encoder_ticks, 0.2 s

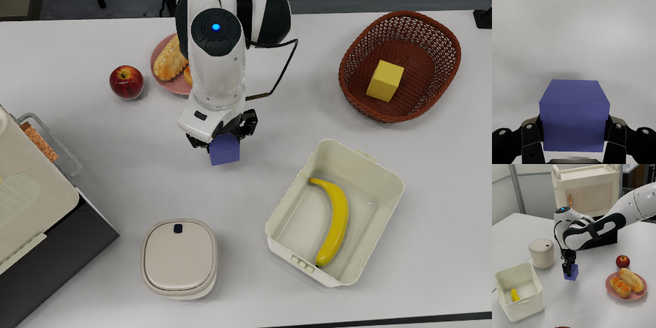R joints -12 26 18 -95 -10 119 -6, 667 45 83, 0 0 -100, 27 -96 0, 60. Camera 1068 88 858, -42 1 -91, -2 100 2
1917,2340,2256,971,1939,3404,1983,60

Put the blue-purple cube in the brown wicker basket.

1920,2329,2259,962,1942,3403,1988,20
